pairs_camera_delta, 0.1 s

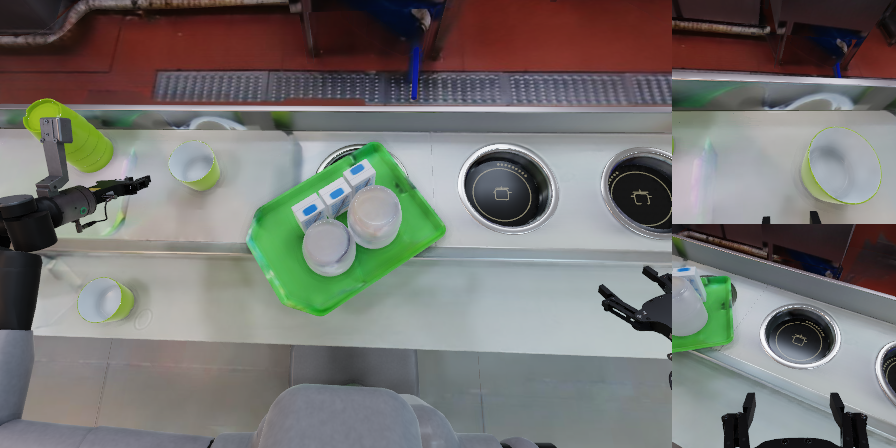R 458 94 619, -26 -55 79, 93 -36 5, 70. L -438 -95 868, 25 -35 91, 97 4 -25, 38. Camera 1007, -4 -31 -95

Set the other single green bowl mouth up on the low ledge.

L: position x=+31 y=-38 z=+17 rotation rx=+0.7 ry=+0.3 rz=+2.4 grip=-1
